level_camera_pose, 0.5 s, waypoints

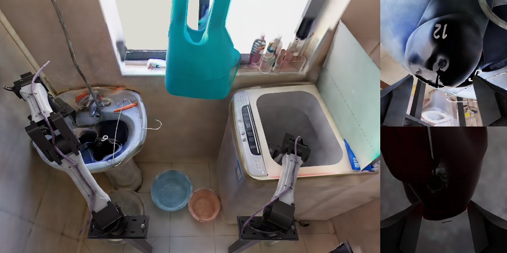R 446 1233 541, -5 84 55, 99 -2 12, 62. L -522 781 531, -14 99 9, 59 1 81, 87. Camera 1664, 1 82 57, 100 -1 0
R611808385495584555599498512062 L370695383486599509559501581087

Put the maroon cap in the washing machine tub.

R610809383493585552599500512025 L370695383486599510559500581087
